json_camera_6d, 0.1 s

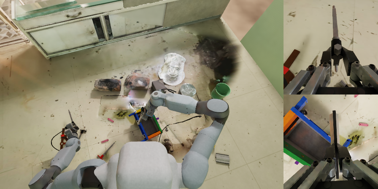R 3 174 1232, -34 50 80, -89 -44 -10, 5. L -617 264 1407, -37 -36 86, 87 -45 19, 19. Camera 1509, 2 -41 -91
{"right": {"position": [0.003, 0.174, 1.232], "rotation": [-0.306, 0.747, -0.590, -0.891, -0.444, -0.099], "gripper": 0.005}, "left": {"position": [-0.617, 0.264, 1.407], "rotation": [-0.316, -0.819, -0.479, 0.872, -0.450, 0.194], "gripper": 0.019}}

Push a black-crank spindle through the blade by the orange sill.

{"right": {"position": [0.003, 0.174, 1.232], "rotation": [-0.305, 0.747, -0.591, -0.891, -0.442, -0.099], "gripper": 0.000}, "left": {"position": [-0.582, 0.274, 1.398], "rotation": [-0.247, -0.847, -0.471, 0.925, -0.351, 0.146], "gripper": 0.005}}
